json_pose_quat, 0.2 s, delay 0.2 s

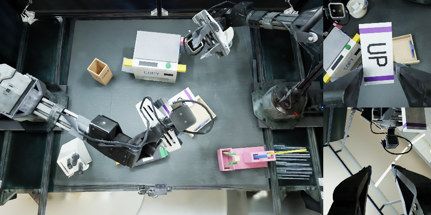R 75 -115 331, -77 53 36, -64 -60 -48, 31. L -75 -36 272, 61 -45 -65, -76 -56 -32, 47. Camera -236 -4 906, 25 0 -97, -1 -100 0
{"right": {"position": [0.075, -0.115, 0.331], "rotation": [0.447, -0.567, 0.016, 0.692], "gripper": 0.031}, "left": {"position": [-0.075, -0.036, 0.272], "rotation": [0.042, 0.781, -0.465, 0.415], "gripper": 0.047}}

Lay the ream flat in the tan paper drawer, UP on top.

{"right": {"gripper": 0.030}, "left": {"position": [-0.077, -0.056, 0.226], "rotation": [0.059, 0.823, -0.452, 0.339], "gripper": 0.004}}
